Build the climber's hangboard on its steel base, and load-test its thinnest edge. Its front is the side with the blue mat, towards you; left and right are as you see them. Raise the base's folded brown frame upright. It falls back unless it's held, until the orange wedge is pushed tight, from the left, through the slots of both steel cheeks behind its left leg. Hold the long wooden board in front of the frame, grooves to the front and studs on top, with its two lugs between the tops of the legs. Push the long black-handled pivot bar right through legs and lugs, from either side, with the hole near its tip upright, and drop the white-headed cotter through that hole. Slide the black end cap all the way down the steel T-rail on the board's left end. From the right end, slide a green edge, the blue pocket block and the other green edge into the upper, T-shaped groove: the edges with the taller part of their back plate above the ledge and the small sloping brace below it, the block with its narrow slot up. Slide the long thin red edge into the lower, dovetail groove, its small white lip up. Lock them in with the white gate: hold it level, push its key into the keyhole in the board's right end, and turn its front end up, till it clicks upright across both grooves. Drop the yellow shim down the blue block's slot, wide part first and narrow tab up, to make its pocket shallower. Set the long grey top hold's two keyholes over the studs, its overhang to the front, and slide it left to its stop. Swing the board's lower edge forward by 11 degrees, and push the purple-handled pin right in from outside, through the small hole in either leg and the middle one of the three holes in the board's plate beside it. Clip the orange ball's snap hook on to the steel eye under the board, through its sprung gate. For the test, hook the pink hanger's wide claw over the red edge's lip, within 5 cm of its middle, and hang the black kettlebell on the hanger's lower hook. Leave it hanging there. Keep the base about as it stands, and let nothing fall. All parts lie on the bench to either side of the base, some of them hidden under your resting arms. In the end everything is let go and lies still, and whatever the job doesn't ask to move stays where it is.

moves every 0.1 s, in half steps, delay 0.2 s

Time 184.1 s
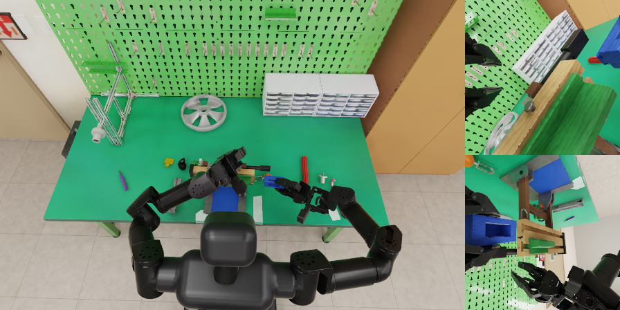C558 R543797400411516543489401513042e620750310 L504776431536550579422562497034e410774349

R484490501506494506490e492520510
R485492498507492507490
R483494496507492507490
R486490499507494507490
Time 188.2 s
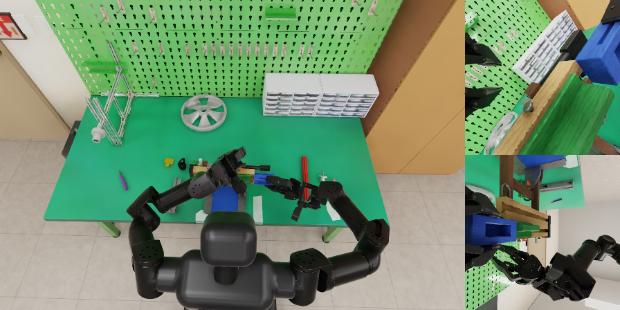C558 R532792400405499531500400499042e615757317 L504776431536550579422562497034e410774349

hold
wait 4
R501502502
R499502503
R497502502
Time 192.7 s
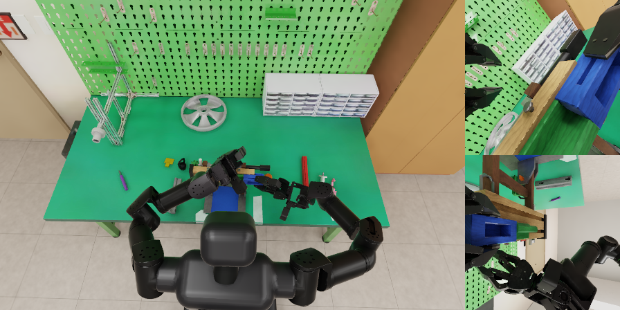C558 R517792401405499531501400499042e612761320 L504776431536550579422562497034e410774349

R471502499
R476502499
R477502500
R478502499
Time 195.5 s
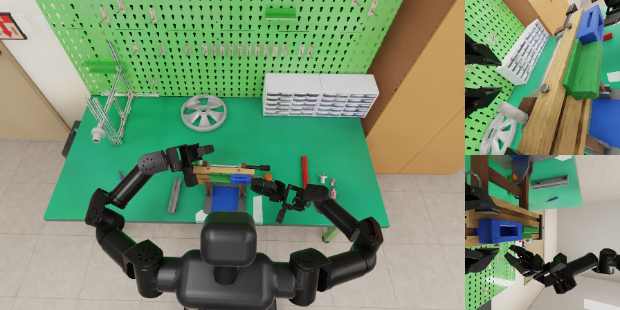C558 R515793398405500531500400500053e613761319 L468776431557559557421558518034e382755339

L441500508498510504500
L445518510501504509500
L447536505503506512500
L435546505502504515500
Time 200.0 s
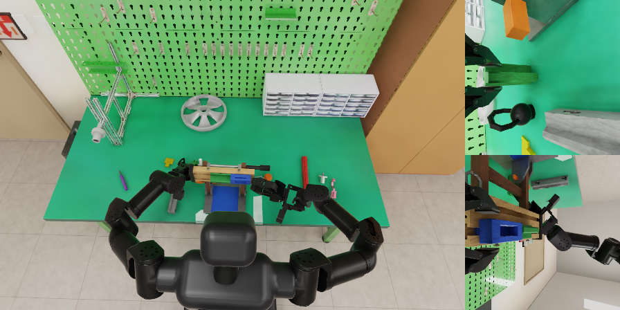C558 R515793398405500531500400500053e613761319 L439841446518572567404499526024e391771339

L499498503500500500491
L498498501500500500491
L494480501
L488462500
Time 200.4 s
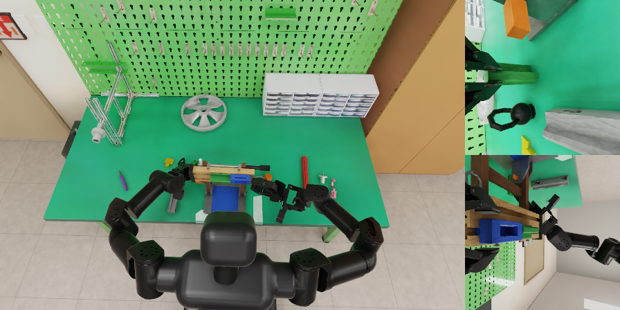C558 R515793398405500531500400500053e613761319 L439841446518572567404499526018e391771339

L464444506
L448438506
L461460505
L484482505
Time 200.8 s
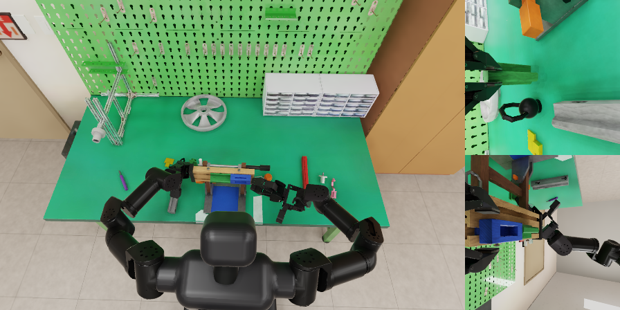C558 R515793398405500531500400500053e613761319 L436834446518573566404500527018e388768338

hold
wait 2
R508486479502506508496 L499470498504502495490
R516474457505512516500 L497440495506504491490
R521476442503512517500 L491422496510504489490
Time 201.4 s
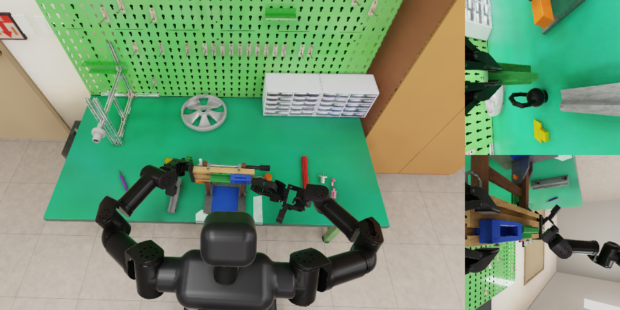C558 R515792397405498532502400499053e613761317 L432830446519572567404500527018e385765337

R515486456502508511500 L493442500506504491490
R513484459503510512494 L494442499506504491490
R515474456505512516494 L497432495508506490490
R516476446503512517500 L493418497510506489490
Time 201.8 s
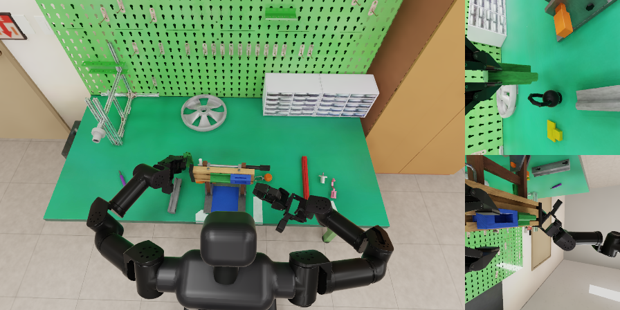C558 R519785388409485540514401494048e619757307 L432817445527567569405506531018e379761333

R511486460503508512500 L494440499507504493490
R505486478503508512500 L504444495507504493490
R505476492503512517500 L516436488508506490490
R505472492504514518500 L517424485510508489490
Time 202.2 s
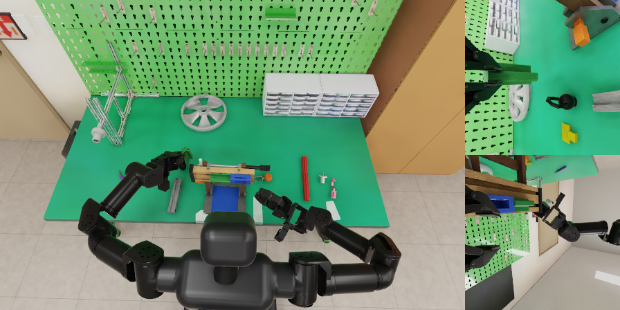C558 R521781381414475545522403489044e621754302 L432806444532562571406510534018e376757330

R502482492501508513500 L510446489507506493490
R497482507501508513500 L516450488509506495490
R497476523505512516500 L529444482509508492490
R493470528504514518500 L536434478511508491490
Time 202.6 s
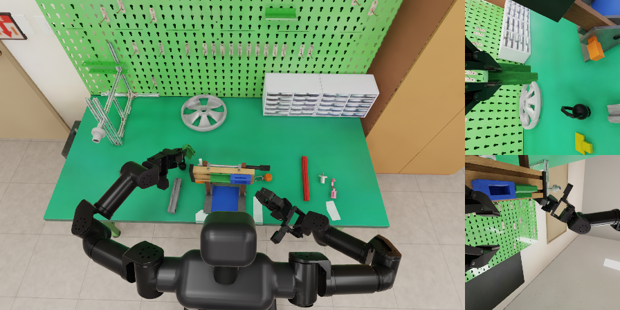C558 R522776381421465551532406484044e621754300 L435794441539556573409513539018e373754327

R494478520504508514500 L524454485506506494490
R492476521504508514500 L532464483507504496490
R493472535506512517500 L544460480510504496490
R491466539505512520500 L557456474510504494490
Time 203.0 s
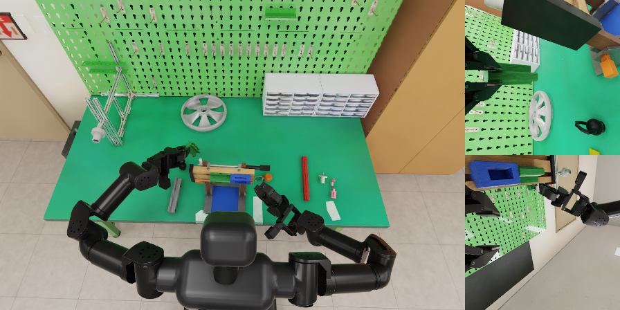C558 R522771385430455555540411478044e619759303 L442784438546550573412516544018e371753325

R493478528504508514500 L538470481507502496490
R496490512503504505500 L544478480506500494490
R498498504 L555478478506498491490
L572476472507498489490
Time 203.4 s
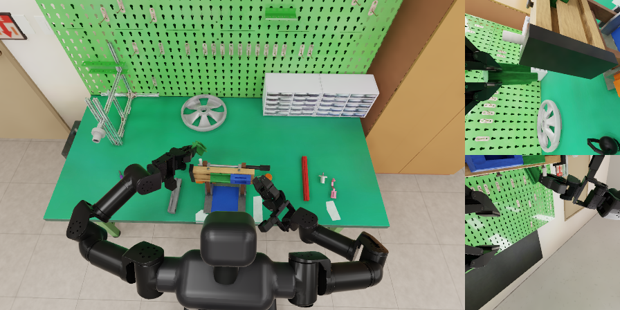C558 R521766391439446558547416472044e616764306 L451777433548544576413516546018e371753325

L551484480505498492490
L551484476502498487490
L556480473499492484490
L570480464499492479490e524542509
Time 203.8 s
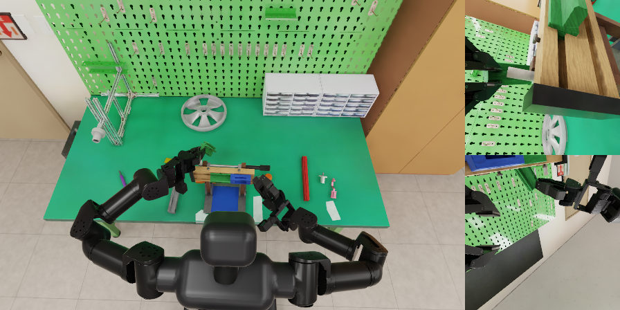C558 R520766391439446558547416472044e616764306 L462773429549537579413521545018e373757326

L550486474498496485490e520536506
L546484472493498481490
L548474468491496475490
L552474466491498475490
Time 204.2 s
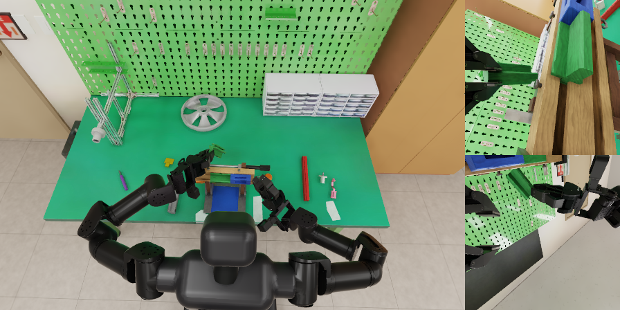C558 R520766391439446558547416472044e616764306 L472769424550533580414532540018e377763328

L549474465487502475490
L550466462486504473490
L539470471491504477490
L539472469488508477490
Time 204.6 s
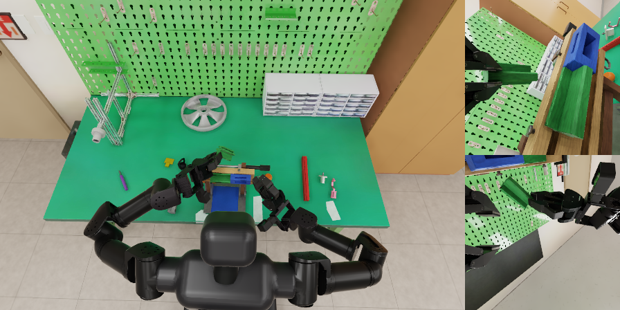C558 R520766391439446558547416472044e616764306 L482764417555531578421549537018e380767329

L545468466483510473490
L534472475488508481490
L528478480488508484490
L530480479487508482490
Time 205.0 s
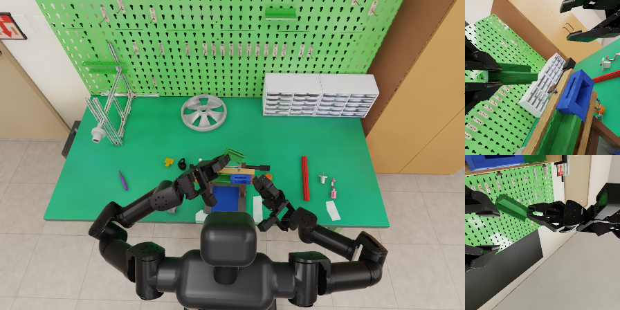C558 R520766391439446558547416472044e616764306 L490759410564528571432565535018e382770330

L528476480488508481490
L518486487493506488490
L514488492495504491490
L515488491494504490490
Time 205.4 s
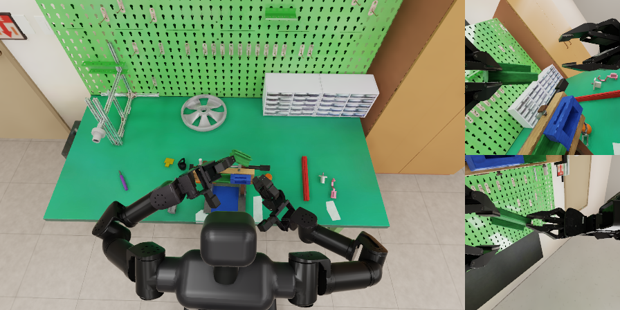C558 R520766391439446558547416472044e616764306 L495755406571527565442575533018e385772331

L515488491494504490490
L511490491495504491490
L511490491495504491490
L512490493495504491490
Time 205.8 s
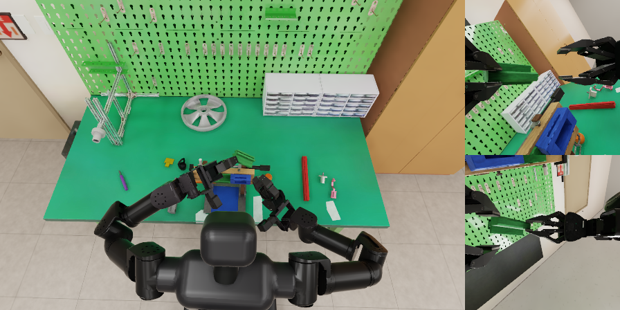C558 R520766391439446558547416472044e616764306 L498753404575525562448579531018e386773332

L512492493494504494490
L509492495495502496490
L504494500
L501496502
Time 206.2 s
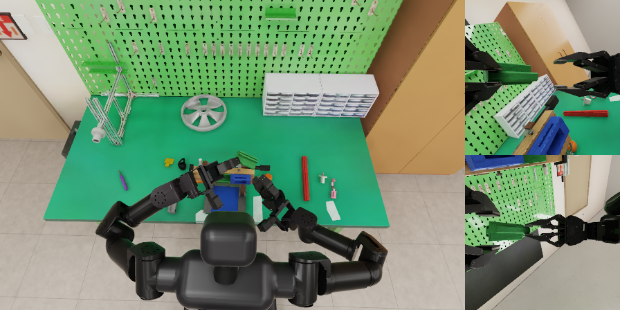C558 R520766391439446558547416472044e616764306 L501752402578524558452583529018e387774332

hold
hold
R486486516
R471474532
R468466536503498501500
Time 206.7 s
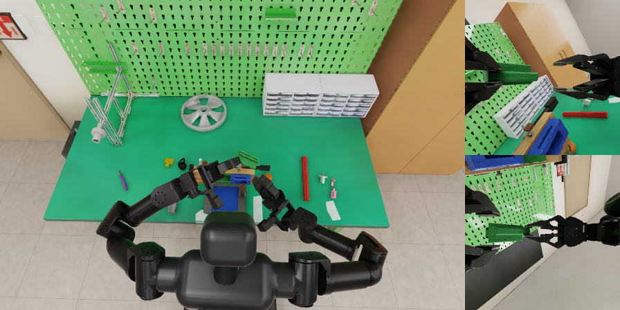C558 R519766392439447559547416473044e615765307 L501752402578524558453583529018e387774333

R472468531
R478474525
R480478521
R490488513501500502463
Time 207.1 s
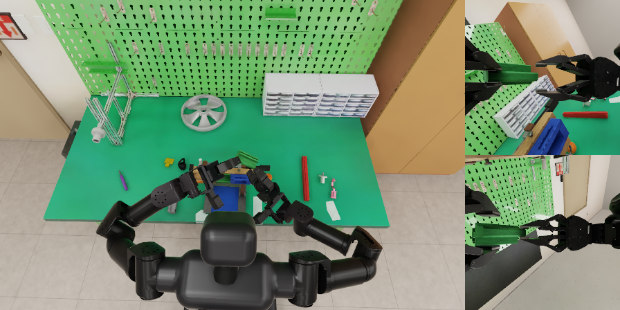C558 R514761398438447557547416472044e613768311 L501751402578524558453583529018e387774333

R499494506501500502463
R501500502500500500474
R501500502500500500491
R501500502500500500491
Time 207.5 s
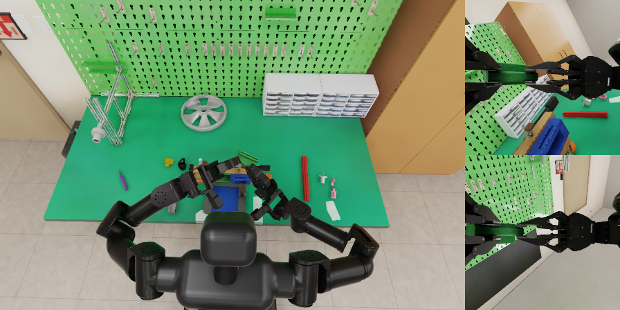C558 R512758400438446557547417472018e611769313 L501752403578524558453583529018e387774333

R501500502500500500491
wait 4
L500500500501500497517
L500500500502500499517
L499502498500500500514
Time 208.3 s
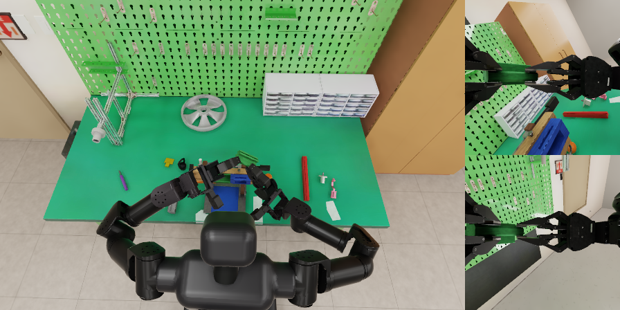C558 R512758400438446557547417472018e611769313 L501751403578523559453584529019e387774333

hold
hold
hold
hold
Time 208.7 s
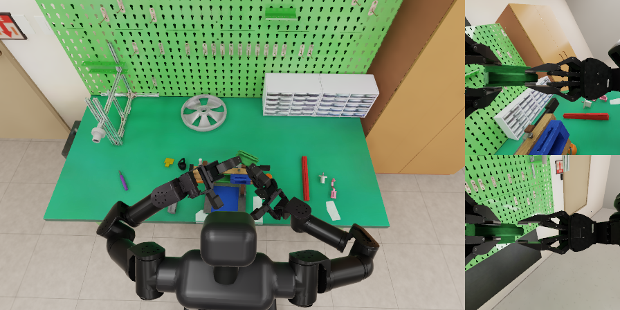C558 R512758400438446557547416472018e612768313 L501751402578523558454584529033e387774332

R520522490496498490490 L484496489
R539544483491496482490 L469492477
R552556482490494476490 L462488472
R533536489492496484490 L476494484
R536536490492498484490 L476492484
R542544484491496482490 L469490477
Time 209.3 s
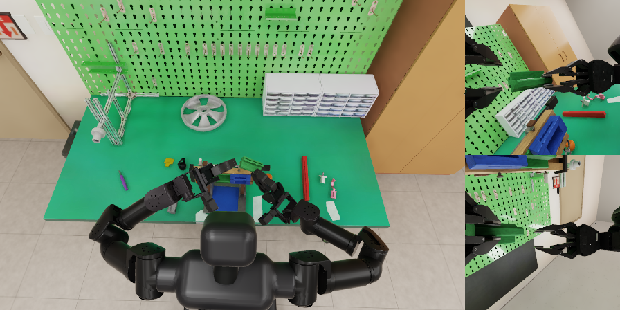C558 R518766397431456557539410478018e617762308 L496750398578523558453584529033e382771328

R553556484490496476490 L460488473
R536538490493498485490 L475494482
R536536490493498485490 L503514517496494509500
R541546482490494480490 L525530541493488516500
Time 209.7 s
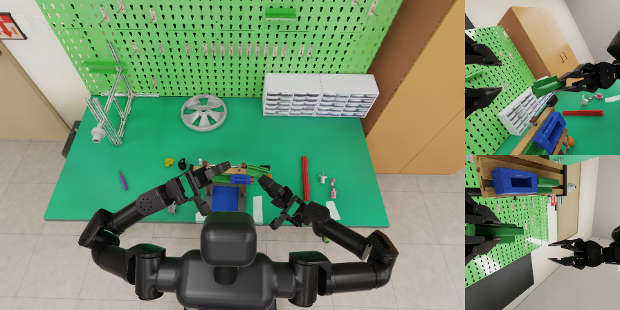C558 R526774394424468557527405484018e620755304 L490748394578523558454584529033e377768324

R553556484490494476490 L538532550494486518500
R537534491495498484490 L527516528496492509500
R536534494493498485490 L528518530496494509500
R541546487490494480490 L528530546493488516500
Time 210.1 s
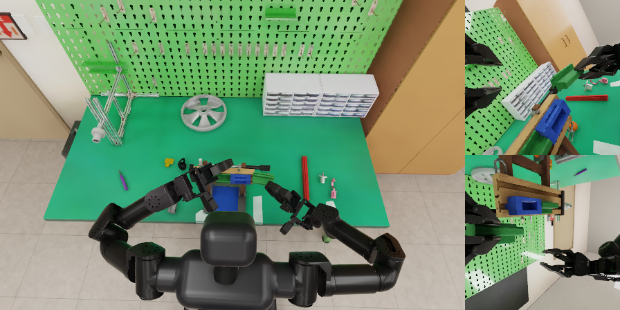C558 R533783391419482556516402491018e622750300 L493754401570533564443579521034e384771331

R554554488490494476490 L539534551493486519500
R524536520494498483490 L539532551494486518500
R493520554496500490490 L539534551493488519500
R474506565498498497490 L538534550493488519500
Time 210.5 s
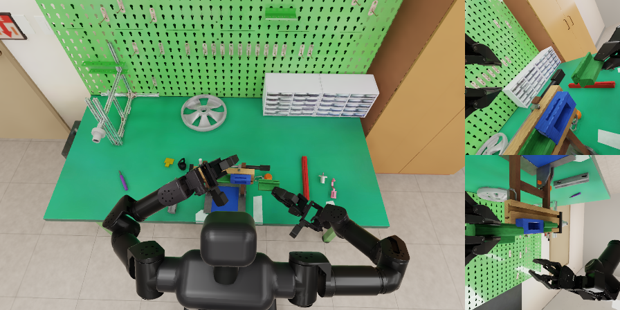C558 R540792389416496553503400498018e623747299 L498760410559544568432572512034e394772340

R485498540 L539532551494486520500
R496492517 L539534551494486520500
R499496503 L537530548494488518500
L523518530495492510500
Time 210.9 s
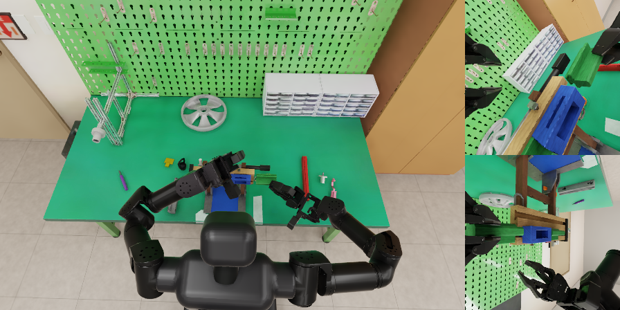C558 R538794398415500553499400499018e621752304 L504768421545555571422562501034e406771349

L520516525496494509500
L518516526496492509500
L519516523496494509500
L516512518498496508500
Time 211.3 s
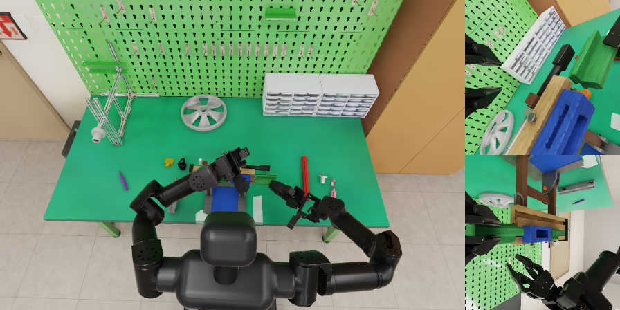C558 R538794398415500553499400499018e621752304 L509773428534562571416554493034e416769354

L512510516500496507500
L512508512500496504500
L509508511498496504500
L509508511
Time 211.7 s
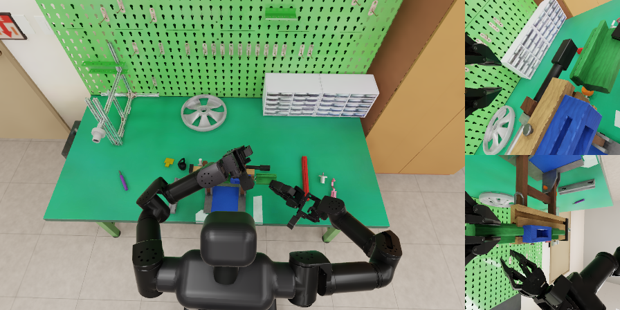C558 R538794398415500553499400499018e621752304 L511775431528564572414550489034e422767356

L509506511498498504500
L510506508500498504500e509482511
L508502505e505484509
L504500502
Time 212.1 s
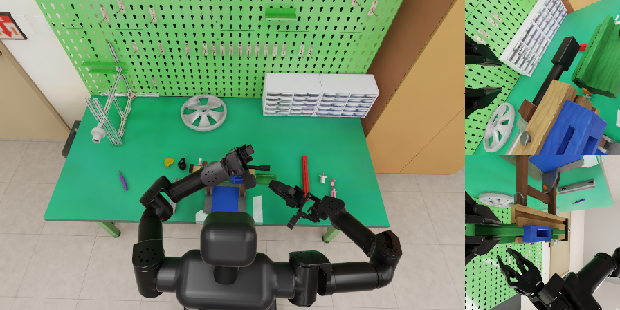C558 R538794398415500553499400499018e621752304 L512777433526565571414548487034e424766357

hold
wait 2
R496500498
R492498495498500501490
R490498495
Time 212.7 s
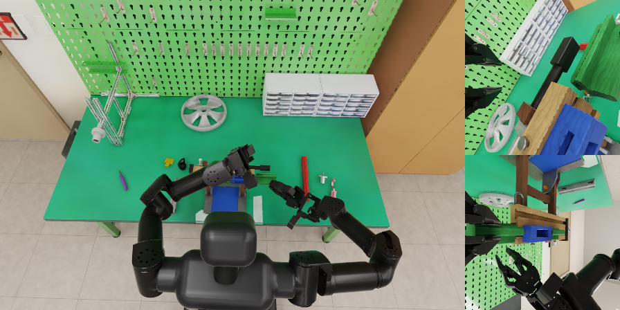C558 R538794398415500553499400499018e621752304 L513777434525565572413548487034e424765358

R493502497
R493502497
R492502498
R493504497
